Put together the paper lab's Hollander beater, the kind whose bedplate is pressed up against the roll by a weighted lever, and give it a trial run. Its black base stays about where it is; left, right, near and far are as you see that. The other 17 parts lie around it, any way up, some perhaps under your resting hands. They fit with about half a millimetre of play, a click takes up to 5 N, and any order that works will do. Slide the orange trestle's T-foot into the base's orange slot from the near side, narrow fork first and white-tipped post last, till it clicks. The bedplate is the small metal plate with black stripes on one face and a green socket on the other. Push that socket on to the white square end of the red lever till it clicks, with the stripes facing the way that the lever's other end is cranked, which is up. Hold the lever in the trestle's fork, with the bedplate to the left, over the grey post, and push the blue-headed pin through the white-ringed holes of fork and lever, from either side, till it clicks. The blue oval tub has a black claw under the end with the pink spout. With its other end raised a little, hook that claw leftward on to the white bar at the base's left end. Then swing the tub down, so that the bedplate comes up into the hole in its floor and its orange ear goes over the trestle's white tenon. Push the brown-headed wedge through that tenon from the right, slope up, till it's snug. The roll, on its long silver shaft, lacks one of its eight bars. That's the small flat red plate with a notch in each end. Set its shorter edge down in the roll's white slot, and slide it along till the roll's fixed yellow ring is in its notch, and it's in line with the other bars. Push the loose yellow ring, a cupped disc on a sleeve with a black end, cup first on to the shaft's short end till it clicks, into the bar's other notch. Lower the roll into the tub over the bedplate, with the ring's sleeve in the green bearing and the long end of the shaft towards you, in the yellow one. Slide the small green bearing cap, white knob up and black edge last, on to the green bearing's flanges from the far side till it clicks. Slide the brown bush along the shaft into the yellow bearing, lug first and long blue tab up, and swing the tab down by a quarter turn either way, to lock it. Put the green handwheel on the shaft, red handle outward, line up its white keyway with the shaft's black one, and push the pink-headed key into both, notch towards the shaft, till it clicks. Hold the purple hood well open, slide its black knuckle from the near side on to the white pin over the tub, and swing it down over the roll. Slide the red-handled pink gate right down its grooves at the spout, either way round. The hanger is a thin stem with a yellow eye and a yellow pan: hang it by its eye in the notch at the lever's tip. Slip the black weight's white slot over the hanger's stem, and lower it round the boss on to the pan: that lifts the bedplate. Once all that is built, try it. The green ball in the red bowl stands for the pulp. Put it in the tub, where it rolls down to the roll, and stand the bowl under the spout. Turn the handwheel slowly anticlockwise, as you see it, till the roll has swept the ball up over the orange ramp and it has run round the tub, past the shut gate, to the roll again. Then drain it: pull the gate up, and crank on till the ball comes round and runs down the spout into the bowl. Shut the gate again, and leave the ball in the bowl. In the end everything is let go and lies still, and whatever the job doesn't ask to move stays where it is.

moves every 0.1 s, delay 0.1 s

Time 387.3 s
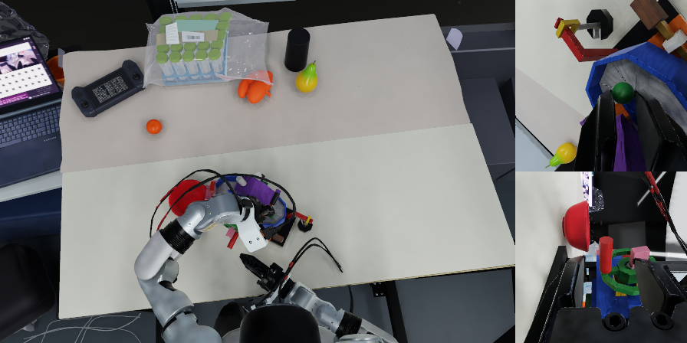C569 R490735286419500559500400500037e567730236 L510726309556582513421557477014e450697274

L505504500
L504502499
L504501499
L503501499
L503501499
L503501499
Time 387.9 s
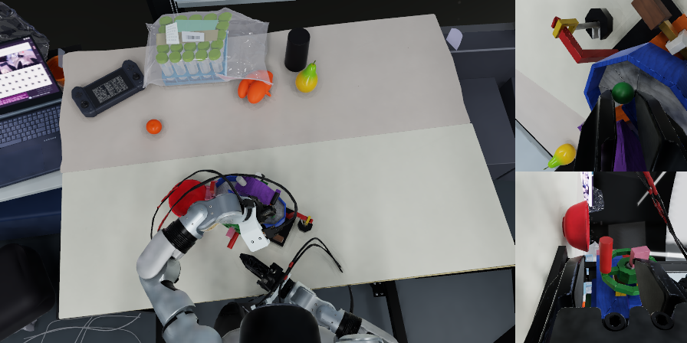C569 R490735286419500559500400500037e567730236 L510727309556582513421557477014e451697275

L502501499
hold
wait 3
L500500500500501500514
L500499500500501500511
L500500500500500500507
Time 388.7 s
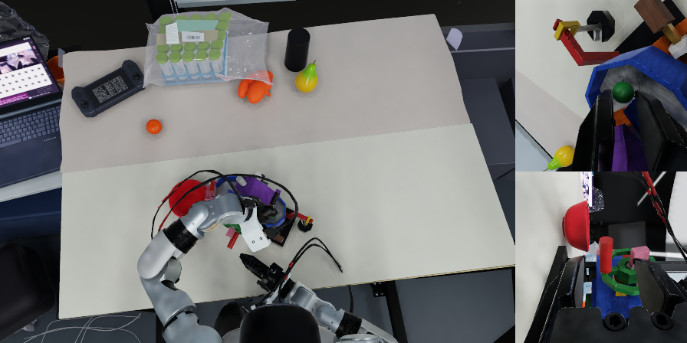C569 R490735286419500559500400500037e567730236 L510727309556582513422557476024e451698275

hold
hold
hold
L495492499
L490486498
